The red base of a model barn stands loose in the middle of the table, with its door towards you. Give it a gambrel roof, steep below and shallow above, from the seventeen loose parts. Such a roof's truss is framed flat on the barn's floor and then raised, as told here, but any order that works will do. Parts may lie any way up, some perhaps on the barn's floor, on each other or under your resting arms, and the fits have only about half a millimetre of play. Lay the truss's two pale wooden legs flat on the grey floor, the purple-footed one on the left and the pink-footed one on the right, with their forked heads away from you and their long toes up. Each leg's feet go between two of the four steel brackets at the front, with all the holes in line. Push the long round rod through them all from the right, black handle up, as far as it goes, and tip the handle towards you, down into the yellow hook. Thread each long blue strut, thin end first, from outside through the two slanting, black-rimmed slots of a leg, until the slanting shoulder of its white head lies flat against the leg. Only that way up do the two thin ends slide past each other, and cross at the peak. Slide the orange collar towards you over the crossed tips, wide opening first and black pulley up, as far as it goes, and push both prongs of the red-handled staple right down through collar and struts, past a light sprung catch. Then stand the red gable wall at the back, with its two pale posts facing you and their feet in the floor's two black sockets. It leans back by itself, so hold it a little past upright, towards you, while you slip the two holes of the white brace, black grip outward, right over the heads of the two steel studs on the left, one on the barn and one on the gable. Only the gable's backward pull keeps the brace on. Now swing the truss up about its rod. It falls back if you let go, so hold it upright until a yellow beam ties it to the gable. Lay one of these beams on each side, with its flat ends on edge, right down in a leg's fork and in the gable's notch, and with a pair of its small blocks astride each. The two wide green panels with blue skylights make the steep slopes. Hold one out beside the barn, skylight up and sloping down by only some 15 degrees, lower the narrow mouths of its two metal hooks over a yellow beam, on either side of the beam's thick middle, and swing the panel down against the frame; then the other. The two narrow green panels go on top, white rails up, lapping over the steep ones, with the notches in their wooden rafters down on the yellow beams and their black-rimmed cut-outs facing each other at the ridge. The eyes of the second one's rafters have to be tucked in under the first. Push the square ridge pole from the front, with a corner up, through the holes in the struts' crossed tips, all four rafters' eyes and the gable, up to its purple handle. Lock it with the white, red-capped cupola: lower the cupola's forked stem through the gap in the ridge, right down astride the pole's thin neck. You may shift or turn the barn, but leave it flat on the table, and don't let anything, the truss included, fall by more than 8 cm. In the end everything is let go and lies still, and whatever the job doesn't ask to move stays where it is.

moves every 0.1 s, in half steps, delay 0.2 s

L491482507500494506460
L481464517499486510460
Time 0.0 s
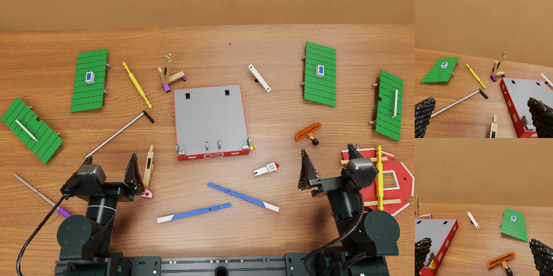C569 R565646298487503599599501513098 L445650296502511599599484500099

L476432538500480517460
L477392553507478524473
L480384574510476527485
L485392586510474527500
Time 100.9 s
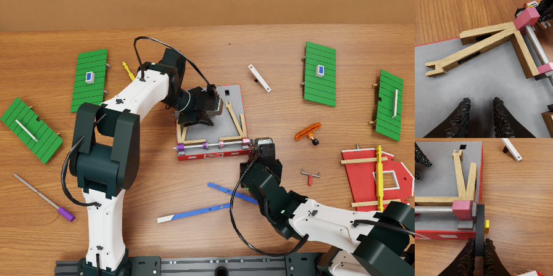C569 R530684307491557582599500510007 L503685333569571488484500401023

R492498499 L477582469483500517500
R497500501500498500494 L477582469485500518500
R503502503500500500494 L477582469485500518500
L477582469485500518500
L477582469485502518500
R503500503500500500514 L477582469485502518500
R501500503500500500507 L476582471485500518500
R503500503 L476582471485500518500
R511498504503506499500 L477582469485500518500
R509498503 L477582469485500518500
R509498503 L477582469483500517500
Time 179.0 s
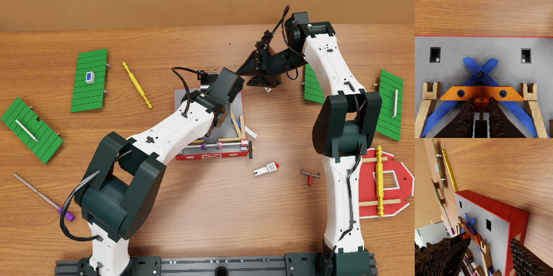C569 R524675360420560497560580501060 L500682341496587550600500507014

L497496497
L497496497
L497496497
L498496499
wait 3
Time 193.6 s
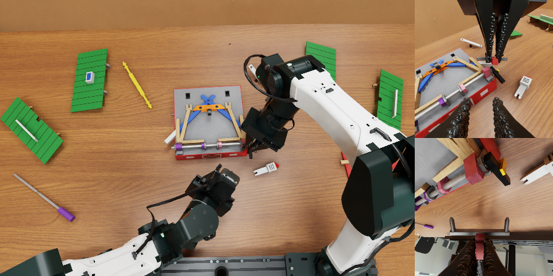C569 R522665302460586468584520449008 L510665292547533582583515447023

R474520495482504502494
R472520494482504502494
R477520494484504503494
R483518494485504501494
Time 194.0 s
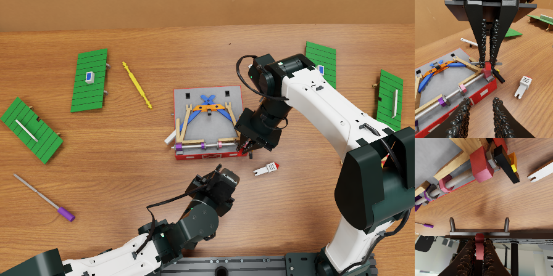C569 R519666302461585464584518449008 L510665292547533582583515447023

R487516493487506502494
R489516494487506502494
R490516492487504502494
R490516492487504502494
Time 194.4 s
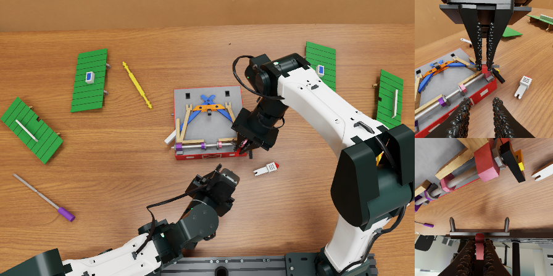C569 R518666302461584464584517449008 L510665292547533582583515447023

R491512495489504500494
R493506495493502502494
R496500499
hold
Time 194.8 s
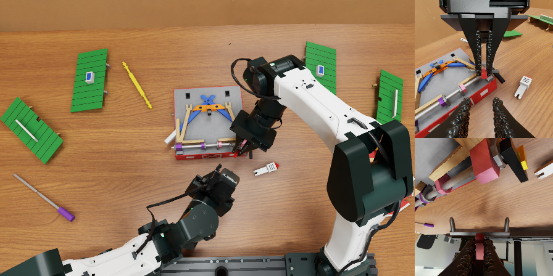C569 R517668302460582460583515447008 L510665292547533582583515447023

hold
hold
hold
L509502512
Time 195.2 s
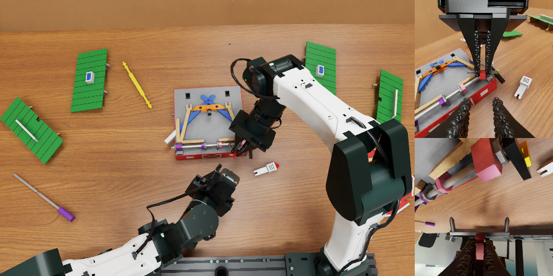C569 R517668301459582460583515447008 L510665292547533582583515447023

L517506525497502501500
L522510533
L525504536
L524496529
L519498526
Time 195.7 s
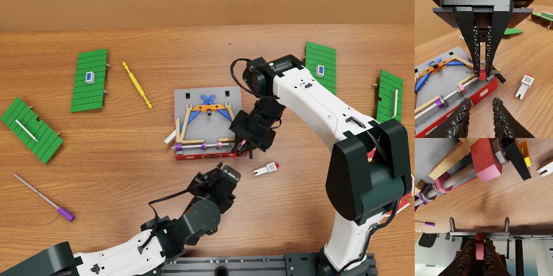C569 R517668301459582460583515447008 L512667295547534581583515446023

L517498525
L516498527502498501500
L516498527
L515498529
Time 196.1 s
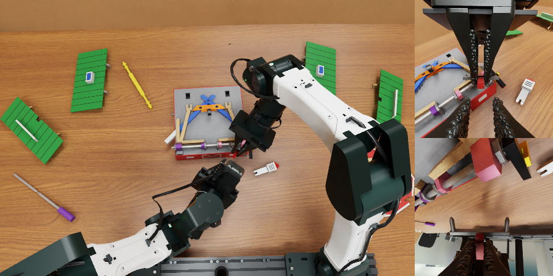C569 R517668301459582459583515447008 L513667297547535581583514445023

L513498530
L512496526
L510496519
L509496516
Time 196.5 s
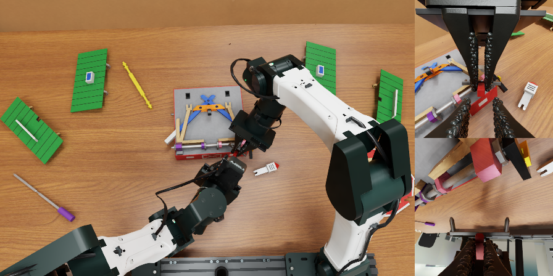C569 R517668301459582459583515447008 L514668299547535581583514446023

L507496515
L507496515
L507494515
L505496510
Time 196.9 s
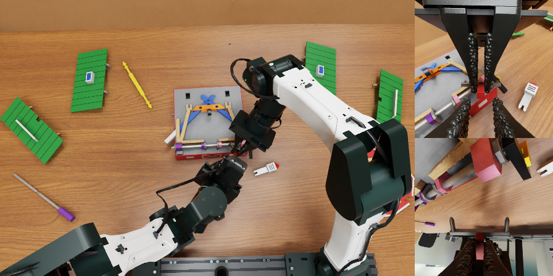C569 R517668301459582459583515447008 L515668300547535581583515446023

L502498507
hold
hold
hold
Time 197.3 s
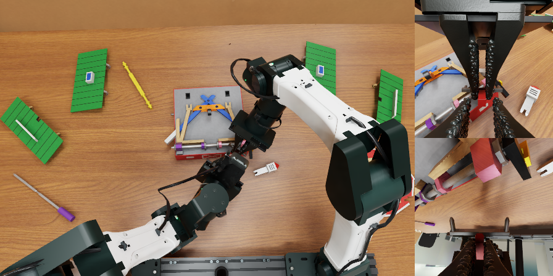C569 R517668301459582459583515447008 L515668301547534582583515446023

L502500501501498498477
L500500500501498498477
L500500500500498500483
L501500498500498500483
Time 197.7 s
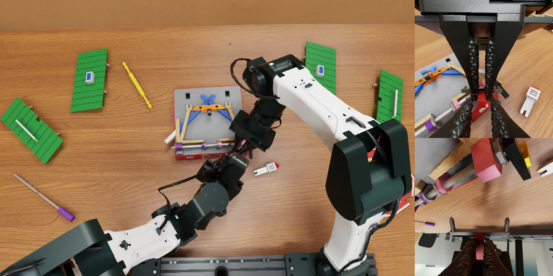C569 R517668302459582460583515447007 L516668301547534582583515446018

L501500498500498500483
hold
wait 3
L497500501500498500514
L497500501500500500505
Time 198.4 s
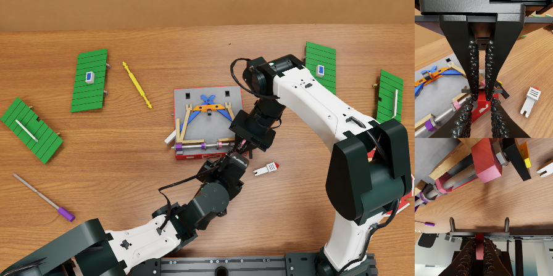C569 R517668302459582460583516447007 L516667301547534582583515447018

hold
hold
hold
hold
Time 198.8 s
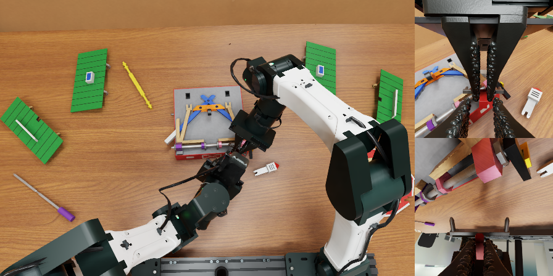C569 R517668302459582460583516447008 L515667302546533582584515447023

hold
L495496483500500500500
L487490472
L483488475
L477486475
L475496474
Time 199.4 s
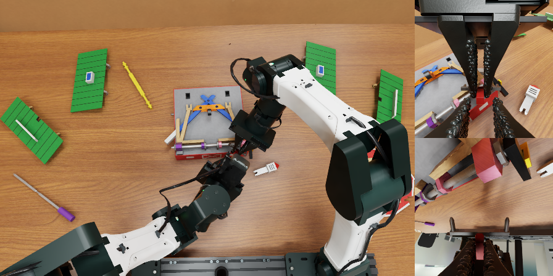C569 R517668302459582460583516447008 L515666299547533582583516447023

L476498472
L479498480
L481500481
L479504480
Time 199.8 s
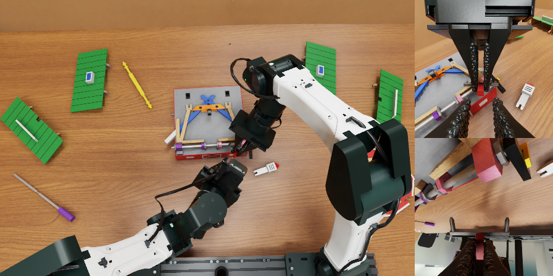C569 R517668302459582460583516447008 L514664296547533582583515447023

L480502478
L479502480498500499500
L481502481
L484506486
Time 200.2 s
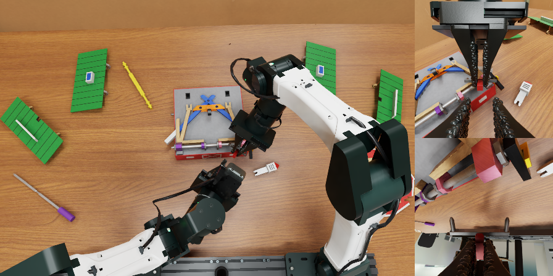C569 R517668302459582460583516447008 L512663294547533582583515447023

L487508489
L486510491
L488508492
L488508492
